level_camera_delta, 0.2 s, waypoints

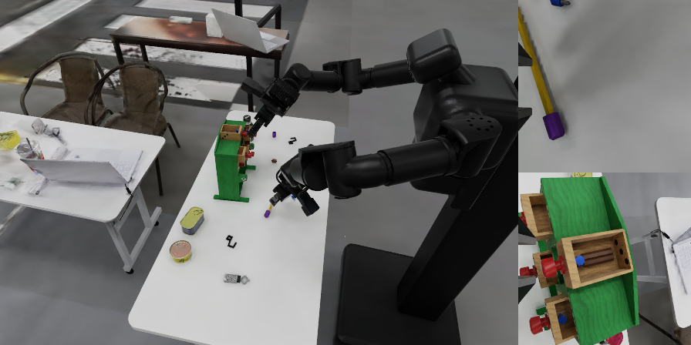R -21 752 1010, -49 86 12, 35 7 94, 29. L 73 979 879, -29 91 30, -75 -2 -67, 38. Camera 1042, 0 69 73, 100 0 0

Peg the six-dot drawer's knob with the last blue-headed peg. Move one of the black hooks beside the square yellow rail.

R524530490494508492501 L478498483502494502501
